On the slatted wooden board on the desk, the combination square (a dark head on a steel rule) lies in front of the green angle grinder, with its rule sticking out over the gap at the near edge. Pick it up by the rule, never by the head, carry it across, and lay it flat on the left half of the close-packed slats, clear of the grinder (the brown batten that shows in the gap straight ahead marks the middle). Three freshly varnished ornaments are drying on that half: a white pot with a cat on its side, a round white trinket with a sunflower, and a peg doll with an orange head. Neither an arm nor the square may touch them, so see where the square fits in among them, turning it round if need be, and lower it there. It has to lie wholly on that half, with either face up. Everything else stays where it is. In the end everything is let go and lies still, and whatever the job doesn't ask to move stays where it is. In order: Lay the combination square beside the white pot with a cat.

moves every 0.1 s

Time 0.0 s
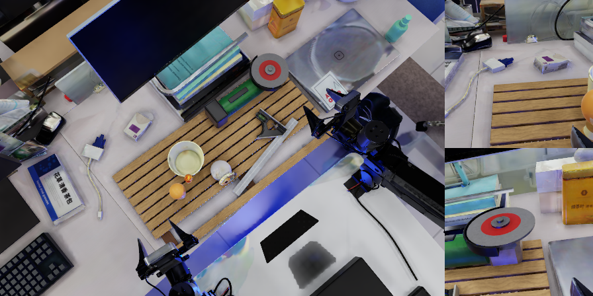C577 R566732339436512576577515562088 L454734249447515584585502553088

R503500502500501500500 L505494506497504498460
R505500505500503500500 L509489512493508495460
R511500509500506500500 L520479522488514494468
R515499512500508500500 L528476529484518492487
R520498514501510500500 L538478534480521492500
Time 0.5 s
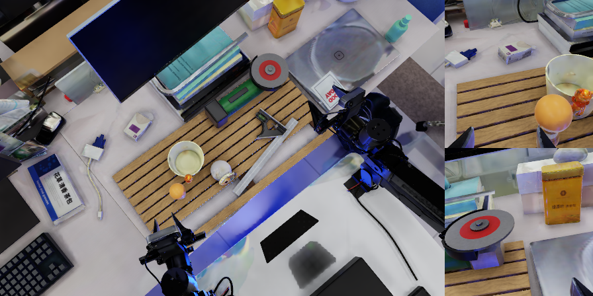C577 R571732343444513582583515554088 L464726259468535588594501534042

R522499515500511501500 L543482536477522492500
R524499514500512501500 L548488536476522495500
R524499513500512501500 L549493534476521497500
R523500512500511500500 L550499532476520499500
R521500510500510500500 L550501532477519500500
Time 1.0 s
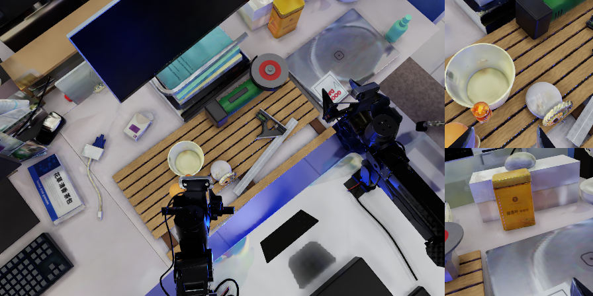C577 R583732349461513591592515537088 L488721277503569573600499497042

R515499507500507500500 L551506530477519502500
R510499504500504500500 L551509529478519503500
R505499502 L550514528479519505500
L550517527479520506500
R499498500 L549522526479520508500
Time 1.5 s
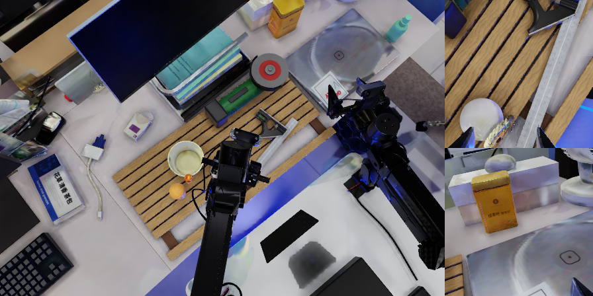C577 R587732351467513594594515531088 L511726293516588545595499468042

R499498500 L547525524480520509500
R499498500 L544530522480520510500
R499498500 L541533521481520512500
R499498500 L533533516484516511500
R500498500 L525531510488513509500
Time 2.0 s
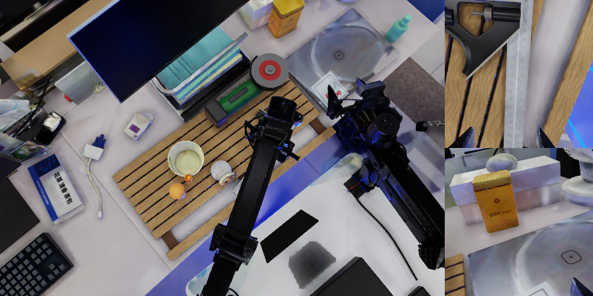C577 R587732351466513593594515532088 L535744308510599511580498440042

L514521506493507506500
L509514504497503503500
L503504500
hold
L499498498
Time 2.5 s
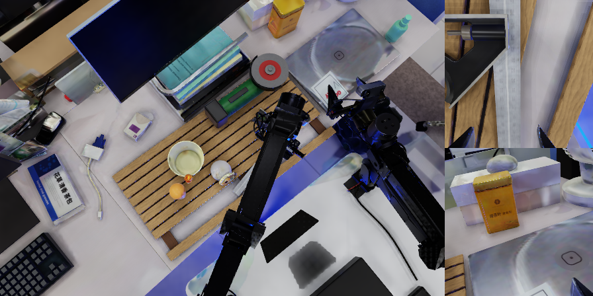C577 R587732351466513593594515532088 L539750309507600506577498436042

L499498498
L499497498
L499497498
L499497498
L499497499
L500498500
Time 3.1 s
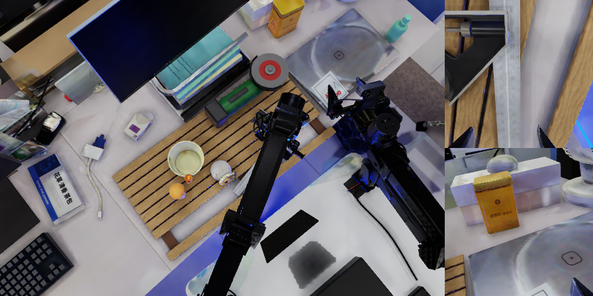C577 R587732351466513593594515532088 L539749309507600506577499436042

hold
hold
hold
hold
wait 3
L500508501498499502500
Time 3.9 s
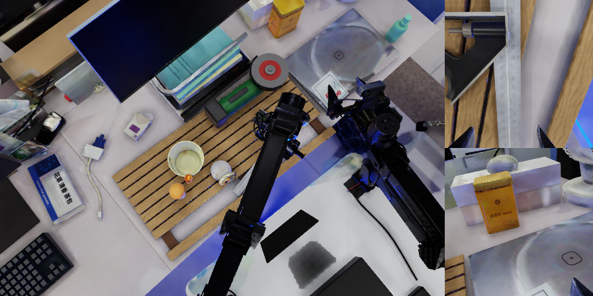C577 R587732351466513593594515532088 L539749309507600506577499436042

L500516502497499503500
L500527501495499505500
L500532502494499505500
L500527501496499503500
L499521499
